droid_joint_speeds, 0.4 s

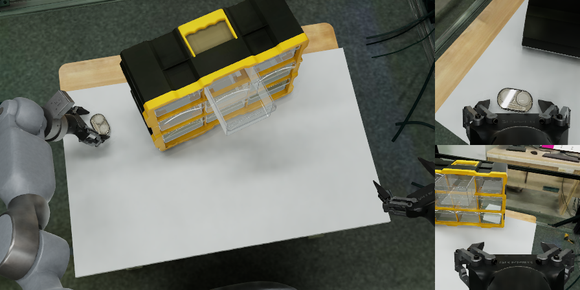R joints -120 72 72 136 19 -32 -37, 312 -347 309, 81 19 -56, 27 -96 6, 102. L joints 18 -65 18 -20 0 5 57, 633 282 15, 23 -41 -88, -87 -49 0, 89. Camera 101 60 1373, 29 -6 -95, -18 -98 0

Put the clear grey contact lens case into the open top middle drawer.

[0.00, 0.00, 0.00, 0.00, 0.00, 0.00, 0.00, 0.00, 0.00, 0.00, 0.00, 0.00, 0.00, 0.00, 0.00, 0.46]
